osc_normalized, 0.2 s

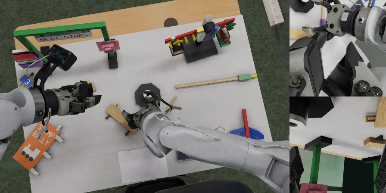R 382 22 79, 45 22 -87, -54 84 -6, 75. L 389 123 336, 11 -72 -68, -56 -61 55, 17. Camera 225 27 1186, 17 -3 -99, -17 -98 0

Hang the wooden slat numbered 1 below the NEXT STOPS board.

[-0.036, 0.063, -0.028, -0.037, 0.080, 0.033, -0.26, 0.000, 0.002, -0.001, 0.003, 0.000, 0.000, 0.72]
